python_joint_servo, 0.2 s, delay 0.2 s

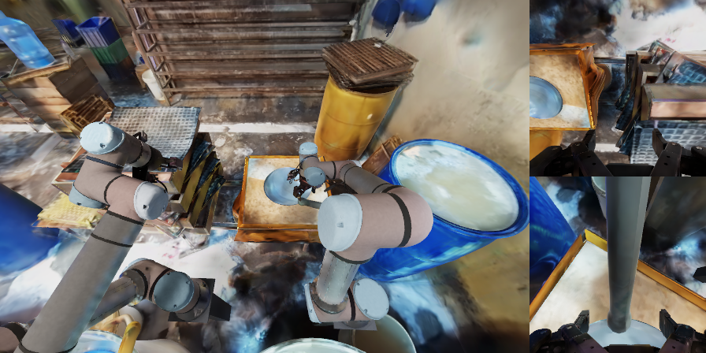R joints 94 -76 110 -115 -95 -27, 475 -182 825, -14 -9 -99, -53 85 0, 88. L joints 72 -126 112 -103 -83 -16, 374 384 1164, 48 -2 -88, 0 100 -2, 74. Camera -109 -3 1724, 62 4 -78, 4 -100 -2
right.servo_j([1.647, -1.331, 1.923, -2.004, -1.651, -0.466])
right.gripper.move(0.088)
left.servo_j([1.256, -2.203, 1.951, -1.793, -1.440, -0.279])
left.gripper.move(0.074)

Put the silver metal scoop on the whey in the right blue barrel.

right.servo_j([1.618, -1.360, 2.022, -2.111, -1.636, -0.498])
left.gripper.move(0.040)
